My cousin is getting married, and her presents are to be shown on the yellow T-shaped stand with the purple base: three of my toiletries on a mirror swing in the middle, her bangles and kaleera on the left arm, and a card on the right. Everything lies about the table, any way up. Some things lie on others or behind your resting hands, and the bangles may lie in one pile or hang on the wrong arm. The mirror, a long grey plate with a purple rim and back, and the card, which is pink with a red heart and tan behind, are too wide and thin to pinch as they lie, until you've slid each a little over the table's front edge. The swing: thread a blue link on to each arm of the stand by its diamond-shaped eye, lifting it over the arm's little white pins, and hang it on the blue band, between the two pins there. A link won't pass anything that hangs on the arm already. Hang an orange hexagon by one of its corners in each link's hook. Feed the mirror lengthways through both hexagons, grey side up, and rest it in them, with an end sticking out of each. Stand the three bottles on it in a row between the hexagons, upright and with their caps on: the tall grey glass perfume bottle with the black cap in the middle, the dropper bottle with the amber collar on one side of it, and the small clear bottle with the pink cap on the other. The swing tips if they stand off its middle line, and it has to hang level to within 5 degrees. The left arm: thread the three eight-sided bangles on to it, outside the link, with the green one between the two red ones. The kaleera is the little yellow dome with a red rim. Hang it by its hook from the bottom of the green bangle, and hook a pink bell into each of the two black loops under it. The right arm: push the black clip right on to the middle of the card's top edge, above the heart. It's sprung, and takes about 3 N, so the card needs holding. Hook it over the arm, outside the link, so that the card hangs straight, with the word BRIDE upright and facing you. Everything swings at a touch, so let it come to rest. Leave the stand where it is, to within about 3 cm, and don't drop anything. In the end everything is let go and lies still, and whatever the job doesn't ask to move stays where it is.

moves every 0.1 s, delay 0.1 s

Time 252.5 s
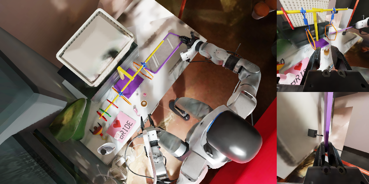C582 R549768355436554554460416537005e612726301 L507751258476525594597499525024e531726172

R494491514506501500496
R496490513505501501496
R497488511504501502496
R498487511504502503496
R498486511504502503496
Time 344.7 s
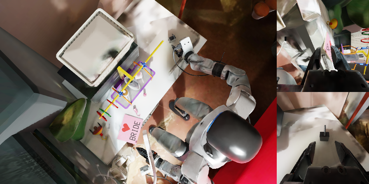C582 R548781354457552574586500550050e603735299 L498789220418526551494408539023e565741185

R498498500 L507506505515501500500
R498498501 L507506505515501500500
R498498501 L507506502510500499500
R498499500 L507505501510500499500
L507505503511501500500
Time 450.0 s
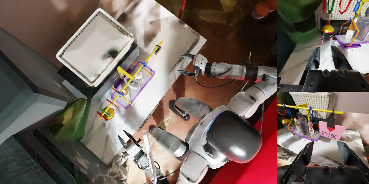C582 R544745316410535526528500596060e629713294 L480765239435514574575498566026e536734175

L506498491500502501500
L506499491500502501500
L506498491501502501500
L505499491
L503501493
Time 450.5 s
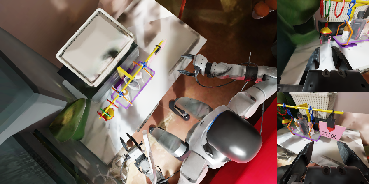C582 R544745316410535526528500596060e629713294 L482764236438511577578499563026e537733174

L501501495
L501501496
L501502496
L501502496
L501502496
L501502496
L501503495
L501503495
L500502497
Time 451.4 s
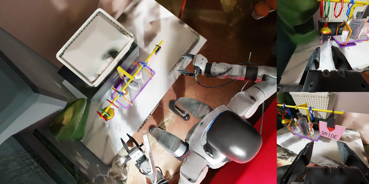C582 R544745316410535526528500596060e629713294 L483763235438511578578500562026e538732173

L500502497
L500502497
L500502497
L500502497
L500502497
L500502498
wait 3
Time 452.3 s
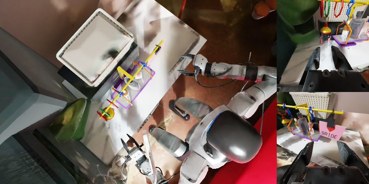C582 R544745316410535526528500596060e629713294 L483764235438512578578500562026e538732173

hold
hold
hold
hold
hold
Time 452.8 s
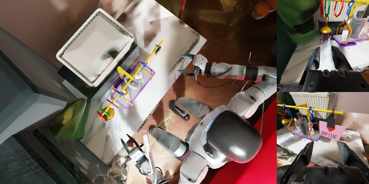C582 R544745316410535526528500596060e629713294 L483764235438512577578500563026e538732173

hold
hold
hold
hold
hold
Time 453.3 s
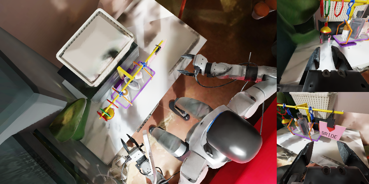C582 R544745316410535526528500596060e629713294 L483764235438512577578500563026e538732173

hold
hold
hold
hold
hold
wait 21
done
